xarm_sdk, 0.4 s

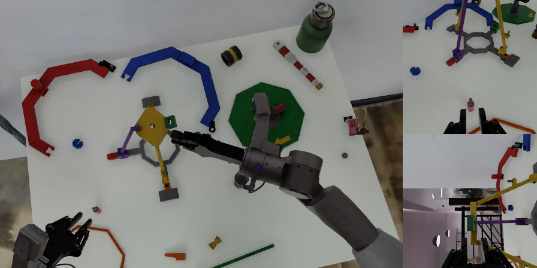R 414 28 164, 49 87 0, 0 0 -100, 21. L 305 262 61, 61 -61 -50, -71 -71 0, 19. Camera 156 33 960, 31 -6 -95, -21 -98 0
right.set_servo_cartesian([413.9, 28.3, 163.9, -90.1, -0.1, -29.6])
right.set_gripper_position(258)
left.set_servo_cartesian([304.8, 262.3, 61.4, 179.8, -60.1, -45.0])
left.set_gripper_position(227)

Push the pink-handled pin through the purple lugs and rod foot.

right.set_servo_cartesian([413.9, 28.1, 164.0, -90.1, -0.1, -29.5])
right.set_gripper_position(269)
left.set_servo_cartesian([313.3, 255.3, 54.2, 179.9, -60.2, -45.1])
left.set_gripper_position(240)
